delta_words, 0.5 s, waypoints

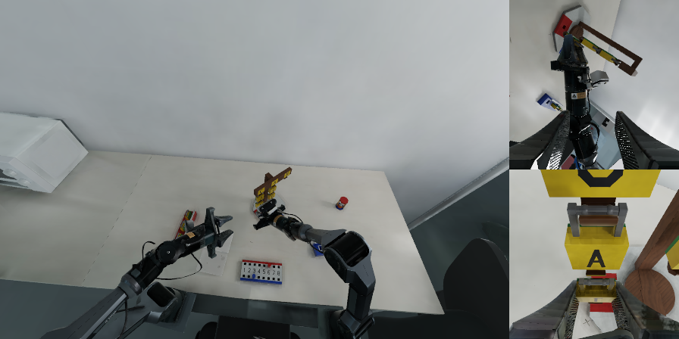R 51 847 436, -49 61 63, 79 0 61, 34. L -75 658 287, 67 46 58, -2 -77 64, 49. Camera 917, 2 78 63, 100 -2 0

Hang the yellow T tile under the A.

R left 3 up 1 away 1 tipaway 0 close 10 L right 0 tipaway 0 open 1
